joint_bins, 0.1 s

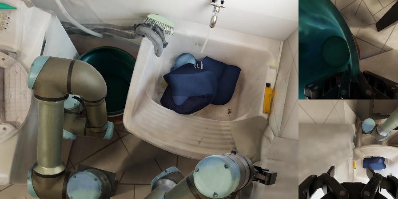R joints 54 -119 54 -48 -101 -36, 174 -234 875, 18 -37 -91, 6 93 -36, 88. L joints 97 -33 140 -204 -94 -63, 352 371 -40, 12 -4 -99, -94 33 -13, 5. Camera 78 -9 1895, 19 5 -98, 25 -97 0

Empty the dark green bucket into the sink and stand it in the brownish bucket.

128 128 128 128 128 128 255 129 129 127 129 127 130 0
